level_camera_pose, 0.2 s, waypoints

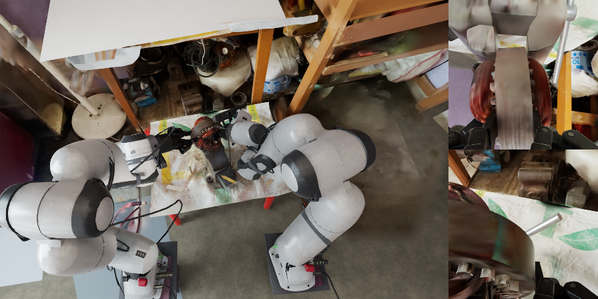R -35 1015 681, -40 74 54, 86 10 51, 40. L -145 973 628, 78 39 49, -54 4 84, 38. Camera 1212, -1 87 50, 100 1 0
R491754420460574554586510551040 L464743407578539549446504584038

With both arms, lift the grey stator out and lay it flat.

R489747422457569559585509551003 L465736409578535552447494584000
